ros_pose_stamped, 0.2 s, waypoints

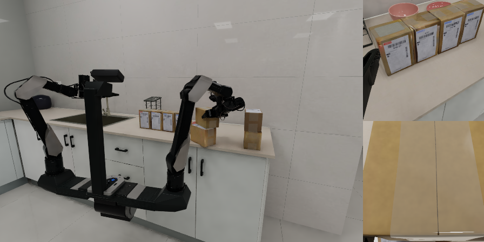R 300 -470 161, 75 50 -43, 55 -84 -1, 80. L 293 130 284, 73 -68 -8, -68 -73 -1, 105. Camera -737 -523 371, 95 20 -22, 21 -98 0
right_pose: {position: {x: 0.3003, y: -0.4702, z: 0.1614}, orientation: {x: -0.810, y: -0.239, z: -0.511, w: 0.158}}
right_gripper: {position: 0.0798}
left_pose: {position: {x: 0.2930, y: 0.1298, z: 0.2841}, orientation: {x: 0.683, y: -0.272, z: 0.632, w: 0.246}}
left_gripper: {position: 0.1053}

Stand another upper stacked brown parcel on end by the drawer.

right_pose: {position: {x: 0.2992, y: -0.4699, z: 0.1624}, orientation: {x: -0.811, y: -0.235, z: -0.512, w: 0.156}}
right_gripper: {position: 0.0617}
left_pose: {position: {x: 0.2930, y: 0.1297, z: 0.2841}, orientation: {x: 0.683, y: -0.272, z: 0.631, w: 0.246}}
left_gripper: {position: 0.1060}
